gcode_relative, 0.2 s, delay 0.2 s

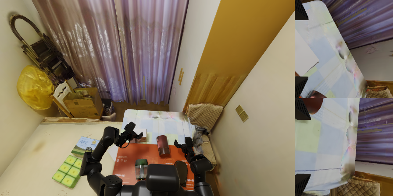R 478 -236 145, 80 11 -58, 13 -99 0, 108. L 490 177 277, 72 -26 -64, -49 -85 -21, 108. Camera -58 56 1237, 70 4 -72, 6 -100 0

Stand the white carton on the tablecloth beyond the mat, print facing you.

T2 G91 G1 X4.0 Y-7.6 Z-1.8 A5.1 B4.8 C-3.0 S107.8
